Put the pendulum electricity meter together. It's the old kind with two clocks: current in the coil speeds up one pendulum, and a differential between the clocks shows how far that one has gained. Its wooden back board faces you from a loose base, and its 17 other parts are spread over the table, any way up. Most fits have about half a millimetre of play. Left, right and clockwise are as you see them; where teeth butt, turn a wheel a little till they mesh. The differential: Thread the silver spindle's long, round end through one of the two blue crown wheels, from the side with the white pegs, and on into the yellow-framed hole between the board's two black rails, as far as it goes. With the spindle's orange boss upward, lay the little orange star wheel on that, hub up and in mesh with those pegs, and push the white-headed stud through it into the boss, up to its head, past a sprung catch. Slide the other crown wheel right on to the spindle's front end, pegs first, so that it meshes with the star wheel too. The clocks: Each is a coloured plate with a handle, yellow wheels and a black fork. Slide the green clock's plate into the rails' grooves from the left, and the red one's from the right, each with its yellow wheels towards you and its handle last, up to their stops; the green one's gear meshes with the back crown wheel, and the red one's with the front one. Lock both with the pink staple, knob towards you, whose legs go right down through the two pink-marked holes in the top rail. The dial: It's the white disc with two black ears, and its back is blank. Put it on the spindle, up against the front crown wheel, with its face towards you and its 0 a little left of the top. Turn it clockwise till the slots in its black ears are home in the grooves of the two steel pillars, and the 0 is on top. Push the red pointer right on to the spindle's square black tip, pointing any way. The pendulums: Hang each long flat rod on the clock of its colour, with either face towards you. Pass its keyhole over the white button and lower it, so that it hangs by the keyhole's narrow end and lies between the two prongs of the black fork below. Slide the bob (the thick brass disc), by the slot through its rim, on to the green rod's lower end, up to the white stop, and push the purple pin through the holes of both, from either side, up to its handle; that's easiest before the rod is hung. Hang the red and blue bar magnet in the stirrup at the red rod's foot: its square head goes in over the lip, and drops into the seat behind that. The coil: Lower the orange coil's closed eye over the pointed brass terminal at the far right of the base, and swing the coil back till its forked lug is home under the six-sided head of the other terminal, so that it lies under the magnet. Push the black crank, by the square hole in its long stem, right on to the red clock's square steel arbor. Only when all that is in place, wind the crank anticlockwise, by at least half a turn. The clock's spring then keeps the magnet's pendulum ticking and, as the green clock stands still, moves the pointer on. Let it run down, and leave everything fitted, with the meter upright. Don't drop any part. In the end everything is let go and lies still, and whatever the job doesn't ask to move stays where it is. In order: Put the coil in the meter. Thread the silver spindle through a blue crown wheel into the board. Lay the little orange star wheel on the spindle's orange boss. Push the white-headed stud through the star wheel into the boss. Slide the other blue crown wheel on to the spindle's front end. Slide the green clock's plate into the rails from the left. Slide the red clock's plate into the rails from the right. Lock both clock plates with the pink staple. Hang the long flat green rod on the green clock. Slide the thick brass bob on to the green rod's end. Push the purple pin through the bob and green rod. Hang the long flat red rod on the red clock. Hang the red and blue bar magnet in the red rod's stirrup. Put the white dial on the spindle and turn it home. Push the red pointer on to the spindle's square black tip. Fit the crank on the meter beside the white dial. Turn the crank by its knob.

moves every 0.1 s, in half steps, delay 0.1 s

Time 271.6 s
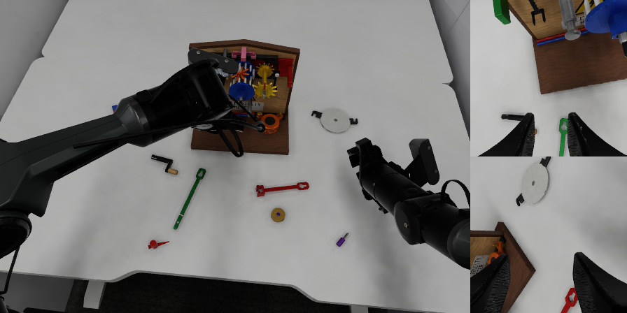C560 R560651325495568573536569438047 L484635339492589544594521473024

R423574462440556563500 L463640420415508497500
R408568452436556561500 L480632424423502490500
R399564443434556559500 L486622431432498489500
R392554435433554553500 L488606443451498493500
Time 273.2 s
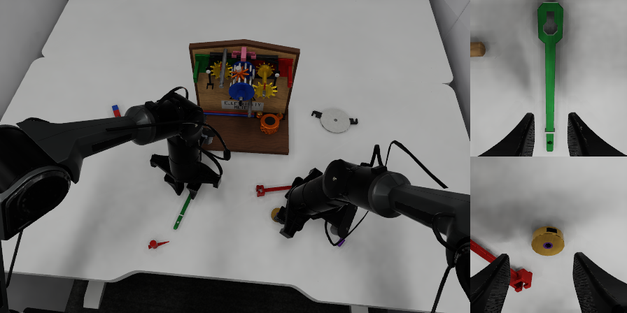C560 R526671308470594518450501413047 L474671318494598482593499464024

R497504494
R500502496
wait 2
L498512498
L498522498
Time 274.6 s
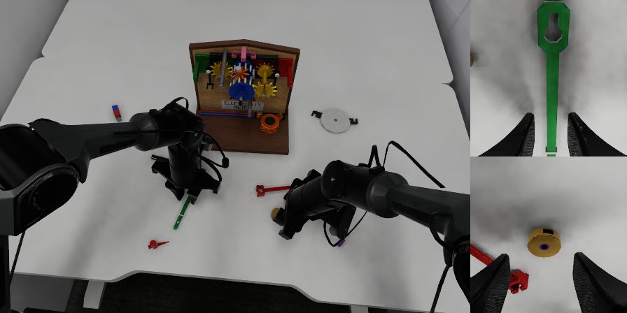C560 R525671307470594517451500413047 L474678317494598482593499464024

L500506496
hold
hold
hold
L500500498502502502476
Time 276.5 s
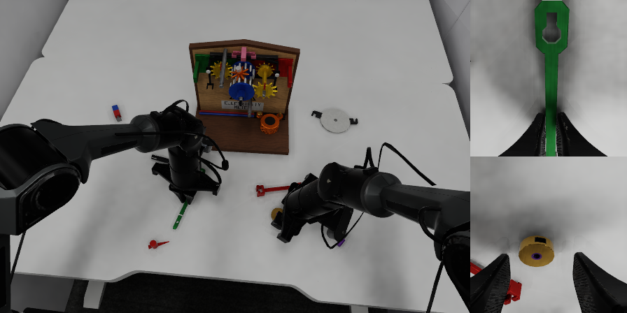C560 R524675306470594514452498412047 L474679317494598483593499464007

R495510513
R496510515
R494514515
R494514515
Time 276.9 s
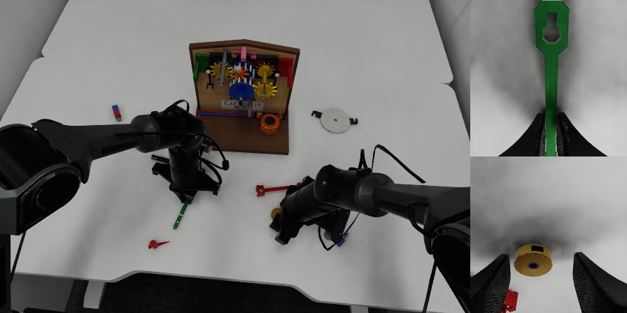C560 R524677306470595514452498412047 L474679317494598483593499464007

R496508515
R498502514
R500500514
R500500514
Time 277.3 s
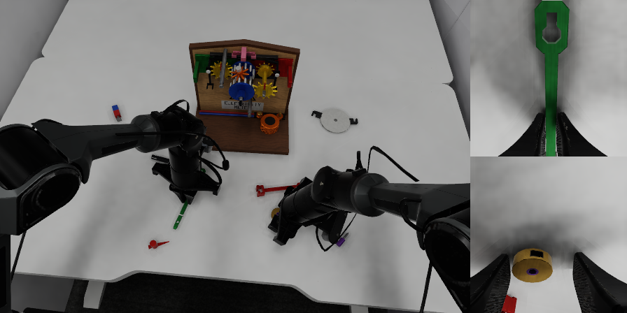C560 R523679306470594514452498412047 L474679317494598483593500464007

R500500514
R499500512
R499498508
R500500504
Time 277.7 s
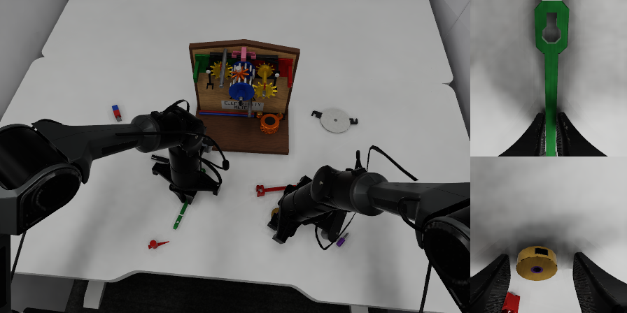C560 R523679307470594515452499412047 L474679317494598483593500464007

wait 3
R502500504
R504500504
R504500504
hold
hold
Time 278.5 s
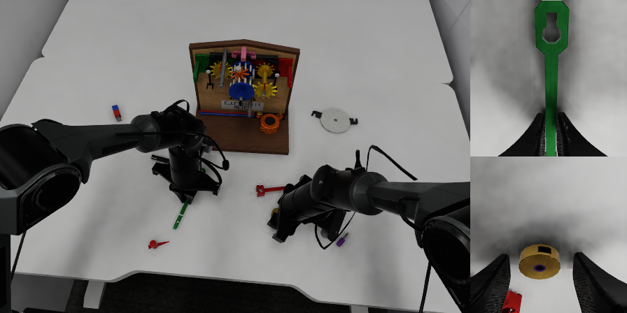C560 R523679308470594516452499412047 L474679317494598483593500464007

hold
R502500500500500500460
R502500500500500500460
R502500500500500500468
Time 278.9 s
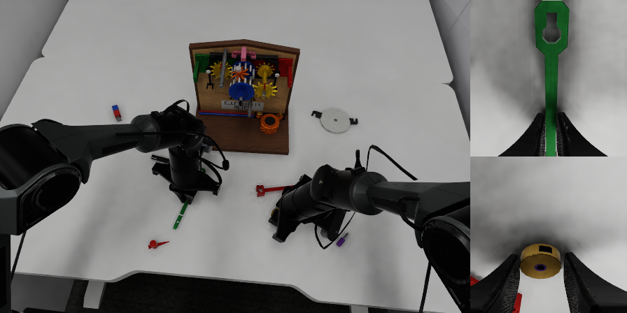C560 R523678308470594516453500412031 L474679317494598483593500464007

R502500500498500500471
R502500500498500500471
R502500500498500500471
hold
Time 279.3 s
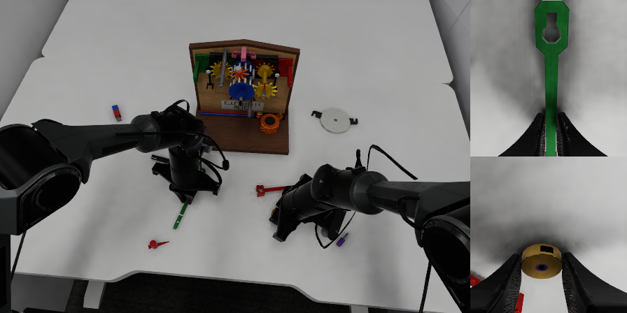C560 R523678308470594516452500412030 L474679317494598483593500464007

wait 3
R496480500500498502490 L497484510
R492458501502496502490 L494470521
R486424503508480497490 L499444524503486494493
R483394508515466492490 L501418524503474488493
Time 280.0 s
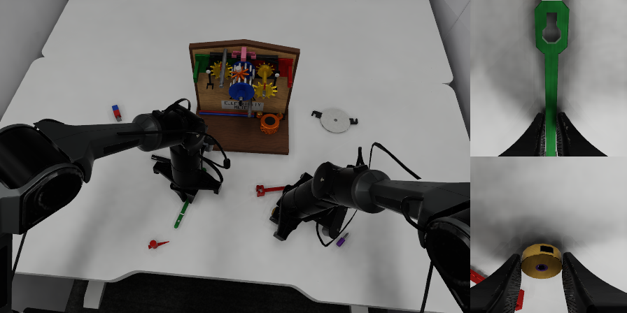C560 R523676308470594515453500411030 L474678318494598482593500464007

R480390516526442481490 L516418498502448478493
R476396519533426470490 L533430470501426468493
R477406525538416464490 L539452450498412466493
R477410529542412459490 L540466445496406466493
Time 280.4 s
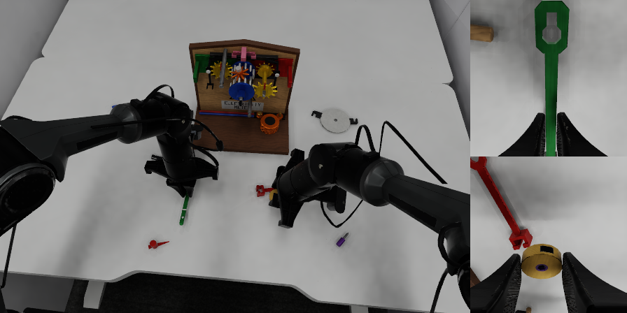C560 R520660312474595519482515403030 L475670316507598482599491491007

R478408535546412457490 L548468457498404464493
R478406537547414455490 L557466468500406462493
R476396541549418450490 L569460486503408457493
R476388541551420448490 L577454502507408455493
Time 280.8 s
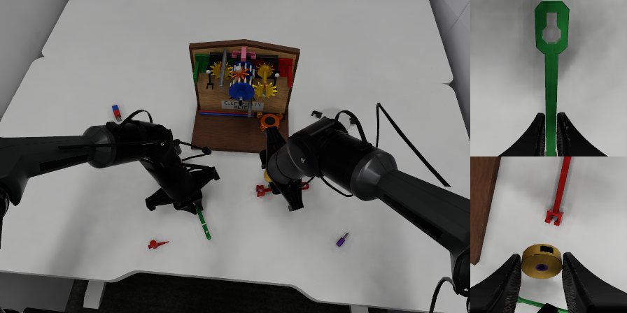C560 R517647318485594531534534412030 L482668308530595490588476541007

R474382539553426448490 L580446517509410453493
R474378537553430448490 L579440528511410451493
R469392528547442453490 L570432537513412450493
R466408520542452459490 L563426541514412448493
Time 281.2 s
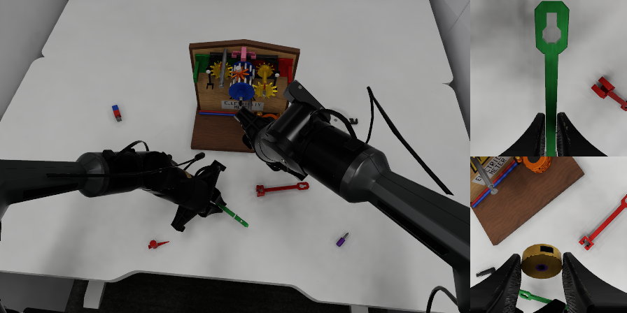C560 R513631325493586550574538444030 L494664309550586513552458575007

R466448504527470475490 L547418543514412448493
R467480494517484488490 L535414544514412446493
R477492490510492495490 L512412541516412448493
R485496494 L496414537516410448493
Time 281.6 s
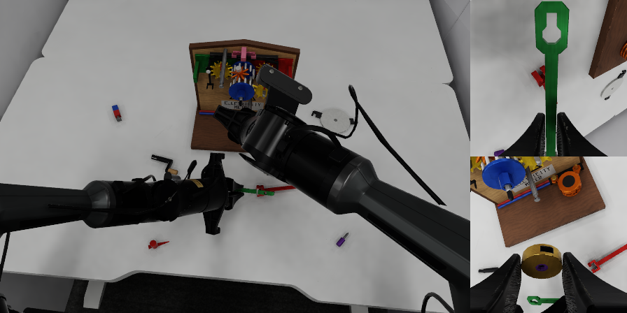C560 R508624327496579561587533463030 L502656314555570545501446584007

R491496495 L469416528517410452493
R493496495 L450420520517410452493
R493496495 L437430509516420460493
R494496497 L434436501514430466493
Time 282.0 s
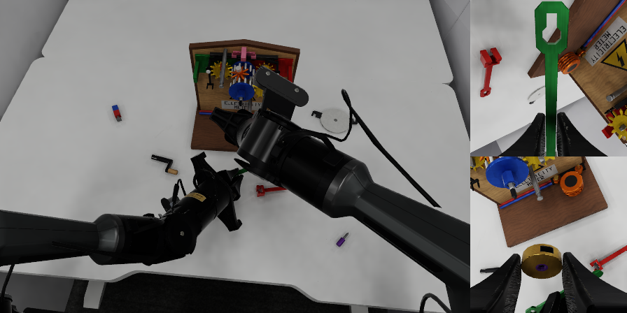C560 R507624327496579561587533463030 L499646318541553574450444567007

R496496496 L443450498511448475493
R498496498 L453460497510462481493
R498496498 L470468499507480487493
R498494500 L482474500503490492493
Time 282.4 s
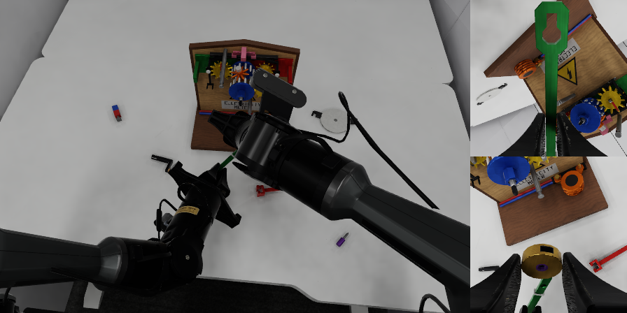C560 R506624326496579561588532464030 L492641317524544586429448547007

R498494500 L490478501501496494493
R500494500 L494478501502498496493
R500496500 L496480500
L496480500
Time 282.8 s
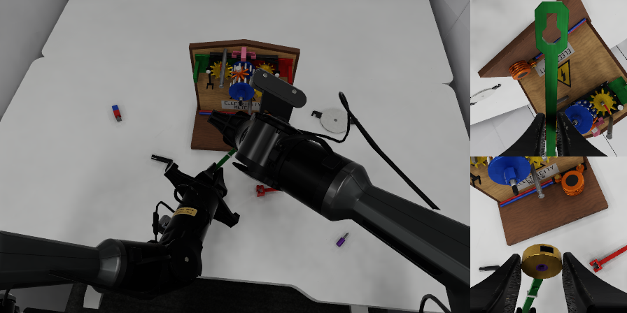C560 R506624326496579562588532465030 L491641317522544587427449545007

L496482500
L496488500
L498496500
hold
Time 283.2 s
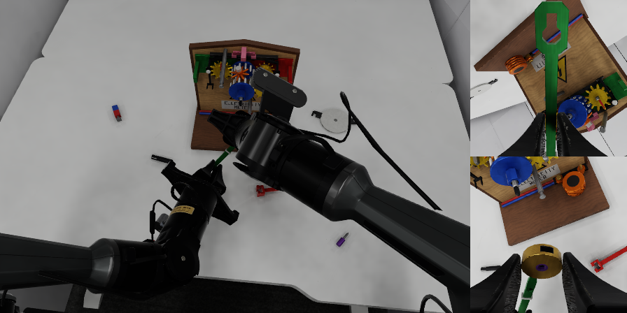C560 R506624326496578562588533465030 L490638317522543587426450544007

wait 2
R496502500
R494502499
R490504499498498502490
R488506499
R492506501
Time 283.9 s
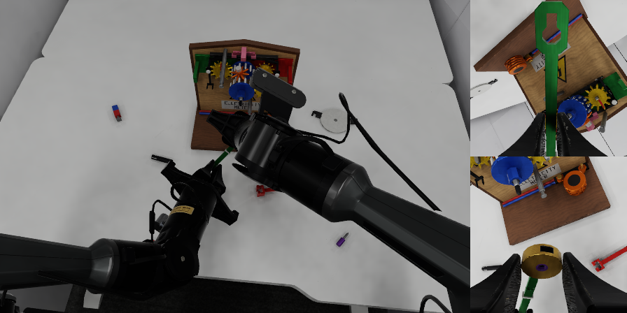C560 R506624326495578562587533465030 L490638317522543588426449544007

R494506501
R494506499
R494506499
R494506499
R496506500
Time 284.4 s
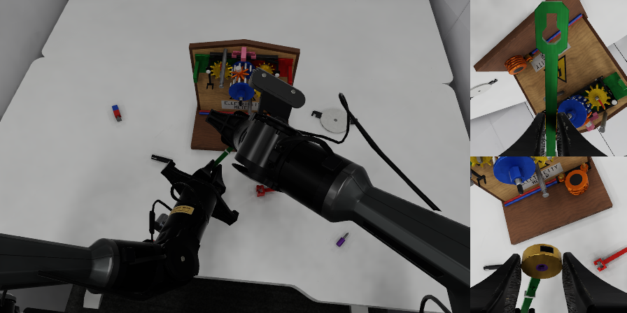C560 R505624326494578562587534465030 L490638317522543588426449544007

R496504500
hold
hold
hold
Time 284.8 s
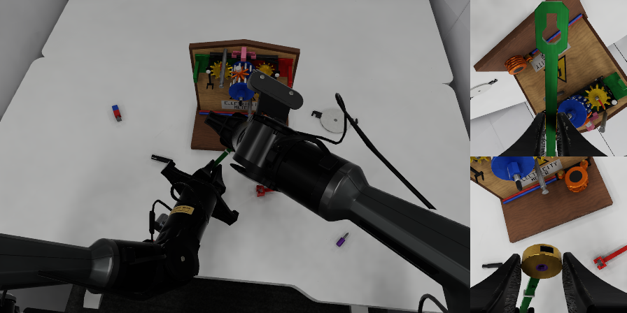C560 R505625326494579561587533465030 L490638317522543588426449544007

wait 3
R498502498
R496506498
R494508497
R494508497
R494508497
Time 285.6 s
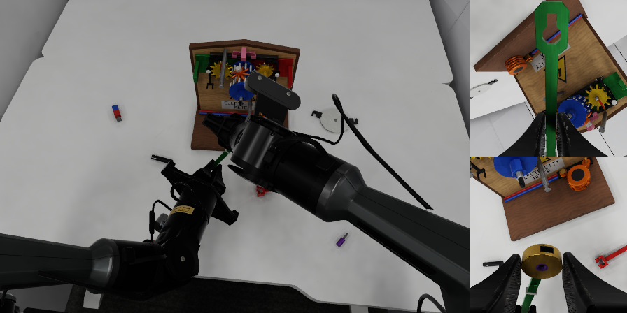C560 R504625325494579561588533466030 L490638317522543588426449544007

R494508497
R496508496
R500506498
R500504500
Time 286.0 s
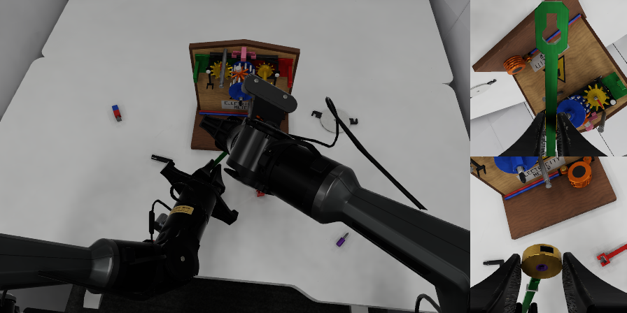C560 R503626325494579561588533465030 L490638317522543588426449543007

hold
hold
R496506496
R491510495
R487512493
